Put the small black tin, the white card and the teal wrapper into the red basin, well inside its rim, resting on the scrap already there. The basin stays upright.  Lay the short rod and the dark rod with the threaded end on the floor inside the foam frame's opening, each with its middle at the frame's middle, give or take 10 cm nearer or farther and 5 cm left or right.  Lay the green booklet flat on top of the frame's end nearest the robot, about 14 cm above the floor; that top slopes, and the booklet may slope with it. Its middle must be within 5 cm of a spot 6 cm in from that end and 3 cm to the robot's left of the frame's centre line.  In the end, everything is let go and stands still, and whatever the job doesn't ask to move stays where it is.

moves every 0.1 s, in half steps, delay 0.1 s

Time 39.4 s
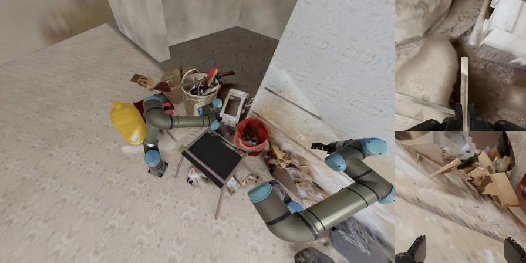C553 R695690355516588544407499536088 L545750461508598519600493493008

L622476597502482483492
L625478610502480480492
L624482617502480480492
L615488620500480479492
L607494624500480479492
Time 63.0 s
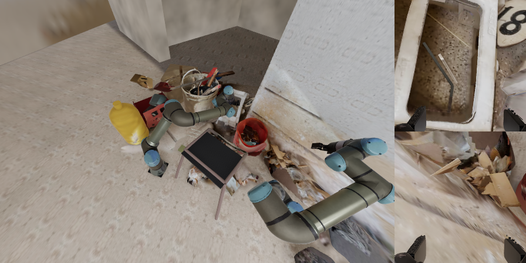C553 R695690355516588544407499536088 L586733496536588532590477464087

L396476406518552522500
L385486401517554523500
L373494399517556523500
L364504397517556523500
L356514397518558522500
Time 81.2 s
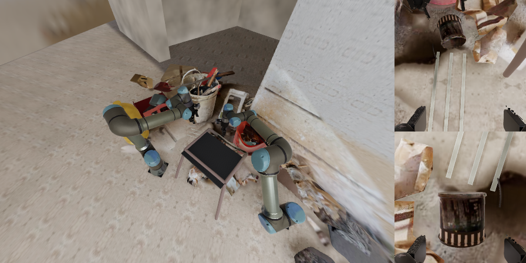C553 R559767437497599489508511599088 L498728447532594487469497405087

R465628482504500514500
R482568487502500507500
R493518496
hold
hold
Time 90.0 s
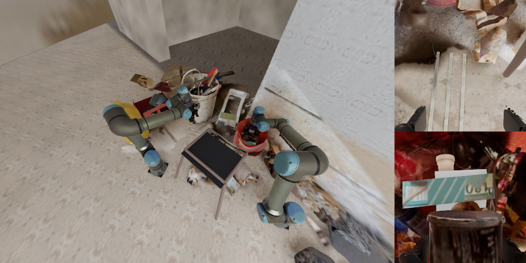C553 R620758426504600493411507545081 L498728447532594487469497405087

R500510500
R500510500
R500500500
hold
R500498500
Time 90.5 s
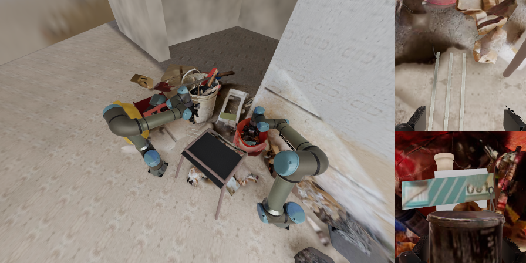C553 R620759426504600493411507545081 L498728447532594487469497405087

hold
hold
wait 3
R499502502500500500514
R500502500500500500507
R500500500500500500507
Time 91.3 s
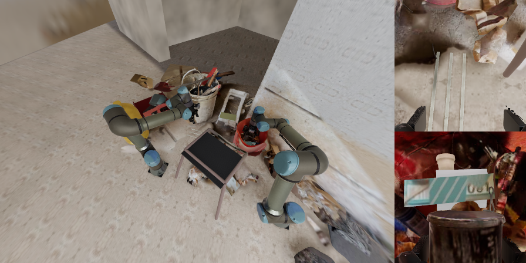C553 R620759426504600493411507545082 L498728447532594487469497405087

R500500500500500500505
hold
hold
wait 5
R497480503
R498460506500500497500
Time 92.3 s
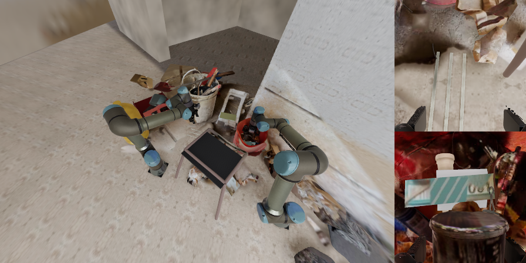C553 R620759426504600492411507545087 L498728447532594487469497405087

R492428512
R489410512500500494500
R485394511498500493500
R485392508498500493500
R485390502498500493500
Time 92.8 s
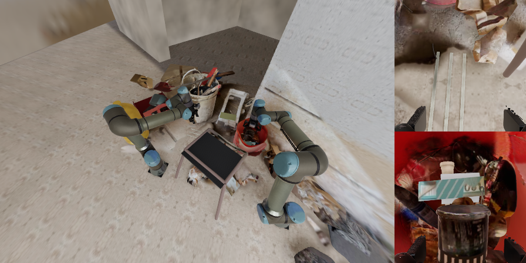C553 R618741429508599491411511545087 L498728447532594487469497405087

R486394498498500493500
R484392491498500493500
R484394488498500493500
R489434491
R495472496
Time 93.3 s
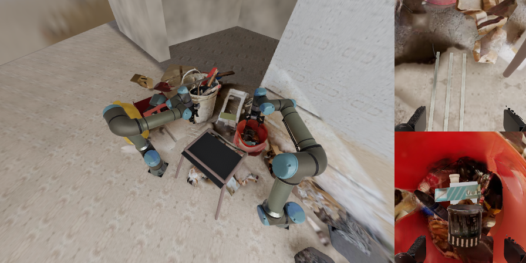C553 R615717427513599490412516545087 L498728447532594487469497405087

hold
hold
hold
hold
hold
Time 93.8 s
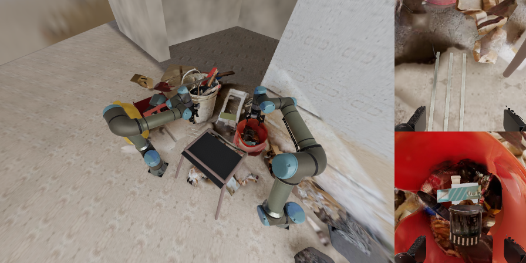C553 R615715427514599489412517545087 L498728447532594487469497405087

hold
hold
hold
hold
hold
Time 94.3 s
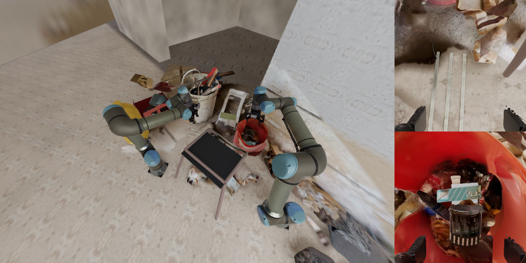C553 R615716427514599489412517545087 L498728447532594487469497405087

hold
hold
hold
hold
hold
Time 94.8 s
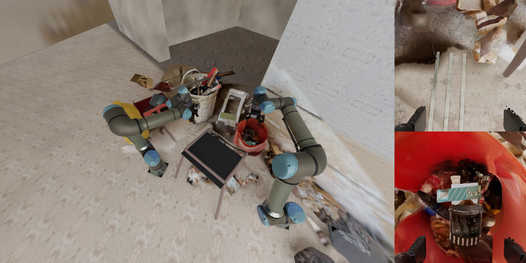C553 R615716427514599489412517545087 L498728447532594487469497405087

done
